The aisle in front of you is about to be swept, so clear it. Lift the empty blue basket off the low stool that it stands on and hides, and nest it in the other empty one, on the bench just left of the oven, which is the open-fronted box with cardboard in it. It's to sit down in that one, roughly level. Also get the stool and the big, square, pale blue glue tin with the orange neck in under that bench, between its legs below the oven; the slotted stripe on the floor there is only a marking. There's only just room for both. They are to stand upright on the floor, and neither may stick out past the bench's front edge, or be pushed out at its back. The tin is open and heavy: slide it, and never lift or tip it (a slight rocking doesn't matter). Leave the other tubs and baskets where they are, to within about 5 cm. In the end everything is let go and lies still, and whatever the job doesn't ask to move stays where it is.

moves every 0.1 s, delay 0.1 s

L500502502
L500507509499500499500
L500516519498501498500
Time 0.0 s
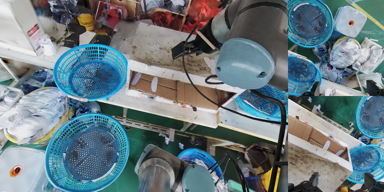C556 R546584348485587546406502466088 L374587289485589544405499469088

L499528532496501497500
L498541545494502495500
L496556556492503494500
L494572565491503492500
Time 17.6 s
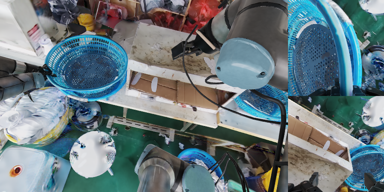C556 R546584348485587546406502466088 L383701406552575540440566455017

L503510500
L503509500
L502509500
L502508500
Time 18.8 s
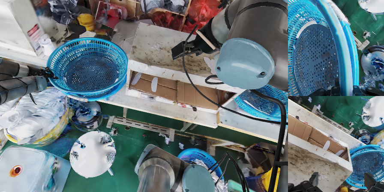C556 R546584348485587546406502466088 L384706405552575540440566455017

L501505501
L501504501
L501504501
L501504501
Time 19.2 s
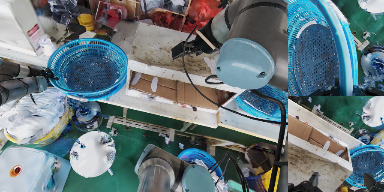C556 R546584348485587546406502466088 L384707405552576540440566455017

L501503501
L501502501
hold
hold
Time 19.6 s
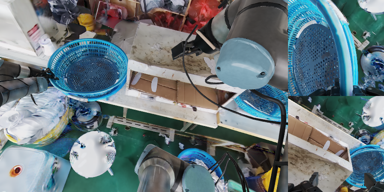C556 R546584348485587546406502466088 L384708405552576540440566455017

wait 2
L501499501501500499519
L502498501501500499519
L503497502501500499519
L504495503500500499519
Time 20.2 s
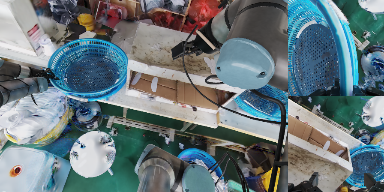C556 R546584348485587546406502466088 L385708406553575540440566455017

L504496502500500500519
L503498501
L489480490
L475462480
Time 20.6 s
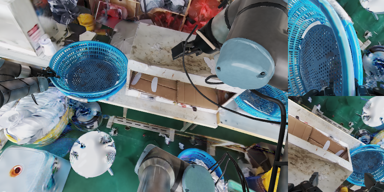C556 R546584348485587546406502466088 L386707406553575540440566455036

L462444470
L453433464
L462446470
L473461478
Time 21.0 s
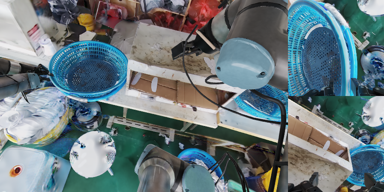C556 R546584348485587546406502466088 L377694400553575540440566455036

L484478486
L492489492
L496494495
L498497497
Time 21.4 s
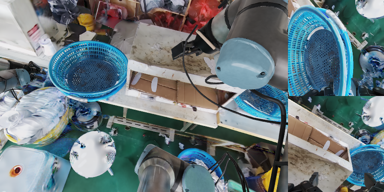C556 R546584348485587546406502466088 L373689397553575540440566455036

L499498498
hold
hold
hold
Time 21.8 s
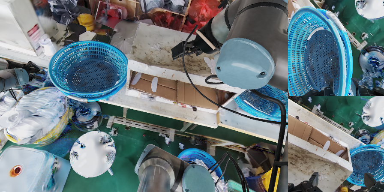C556 R546584348485587546406502466088 L373688397553575540440566455036

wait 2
R500504502
R501514509497497500500
R501531519494494501500
R501552530490490501500
R499577539487485501500
R494602544483481502500
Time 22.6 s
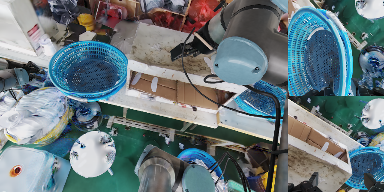C556 R546593353482590541408499461088 L373688397553575540440566455036

R487627544480477502500
R488605533484481502500
R480622526482478503500
R472638515480476503500
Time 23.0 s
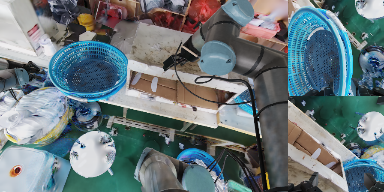C556 R544619363475594523416491446088 L373688397553575540440566455036

R475613508483480503500
R467634496480477503500
R474600492485483502500
R466622478482478503500
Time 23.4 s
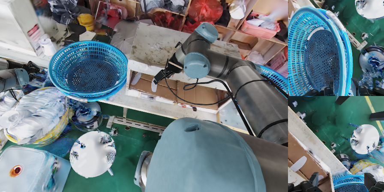C556 R537649365470595503427479434088 L373688397553575540440566455036

R459640460479474504500
R465616463483479504500
R459630443480475505500
R470595454485482503500
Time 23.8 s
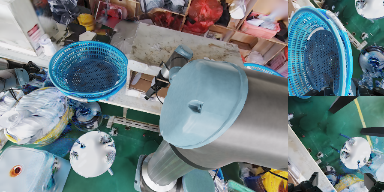C556 R530675359468594486439468427088 L373688397553575540440566455036

R466607434482479504500
R464614414480476505500
R471592426484480504500
R471595409482478505500
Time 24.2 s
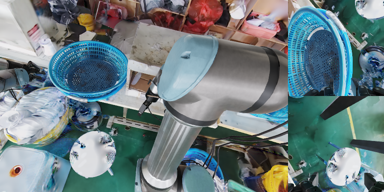C556 R520704342470588464456453423088 L373688397553575540440566455036

R474590397481478505500
R480569416485483504500
R483565407484482505500
R487557406484483505500
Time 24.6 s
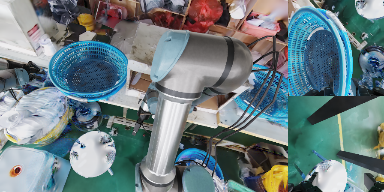C556 R514724320474581447471441424088 L373688397553575540440566455036

R490551406485483505500
R493543414486485504500
R495531432489489503500
R498520454493493502500
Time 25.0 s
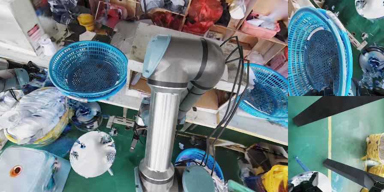C556 R512736299479573435483432429088 L373688397553575540440566455036

R499511473496496501500
R500506486498498501500
R500503493
R500501497
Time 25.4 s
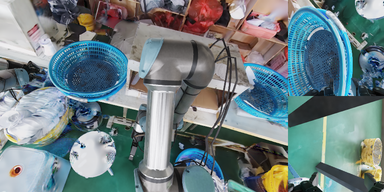C556 R512738293480570432486429431088 L373688397553575540440566455036

hold
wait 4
R499504504
R495515517503500501500
R490533535507500503500
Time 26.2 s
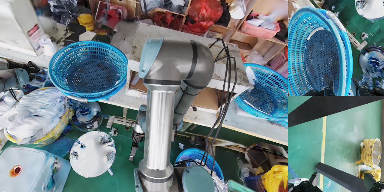C556 R512739293480570432487429431088 L373688397553575540440566455036

R483555557511500505500
R477579577516500507500
R470601593519500510500
R475585576516500508500
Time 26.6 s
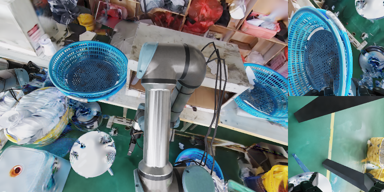C556 R507753307477576439489436424088 L373688397553575540440566455036

R470599581519500510500
R466613583521499511500
R472592565518499509500
R467608568521499511500
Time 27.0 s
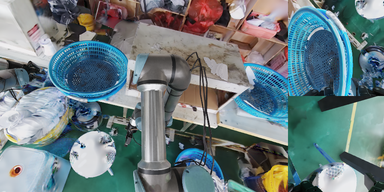C556 R501774325471581450494446416088 L373688397553575540440566455036

R464619564523498513500
R470597549519498510500
R467608545521497512500
R465613536523497513500
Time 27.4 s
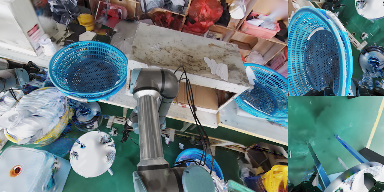C556 R494800340464586464499461408088 L373688397553575540440566455036

R462621528525496514500
R470596518520497512500
R471592507521496512500
R473585496520495512500
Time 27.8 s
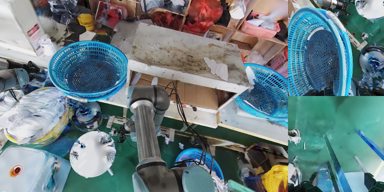C556 R485829348455587481505481402088 L373688397553575540440566455036

R474581488521495512500
R477572482520495511500
R481559480517496509500
R486542482513497507500
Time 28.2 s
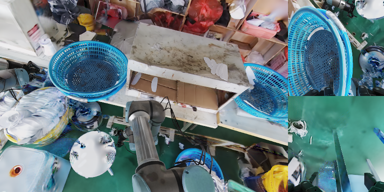C556 R479846346448585492510496401088 L373688397553575540440566455036

R491527487508498504500
R495515492505499503500
R497507496
R499503498
